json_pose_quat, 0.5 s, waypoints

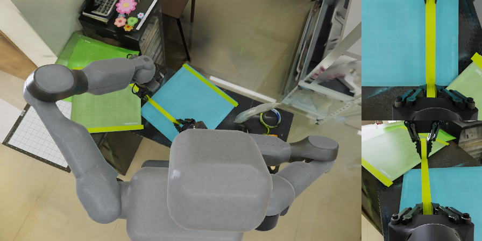R 356 48 65, 48 56 -67, 76 -65 0, 18. L 466 179 65, 0 -1 -100, -76 65 -1, 18. Camera -7 21 1209, 31 0 -95, 4 -100 1
{"right": {"position": [0.356, 0.048, 0.065], "rotation": [0.171, -0.831, -0.382, -0.366], "gripper": 0.018}, "left": {"position": [0.466, 0.179, 0.065], "rotation": [0.002, 0.420, -0.908, 0.006], "gripper": 0.018}}

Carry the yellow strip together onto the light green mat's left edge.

{"right": {"position": [0.360, 0.177, 0.064], "rotation": [0.169, -0.833, -0.376, -0.369], "gripper": 0.012}, "left": {"position": [0.474, 0.304, 0.065], "rotation": [-0.001, 0.410, -0.912, 0.001], "gripper": 0.006}}
